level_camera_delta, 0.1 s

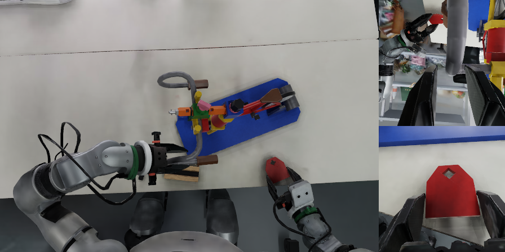R 222 833 -5, -32 55 77, 92 -1 38, 52. L -19 657 30, 79 61 4, -11 8 99, 24. Camera 862, -1 99 15, 100 1 0

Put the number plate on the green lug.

R500500500500500500459 L496497500500500500523
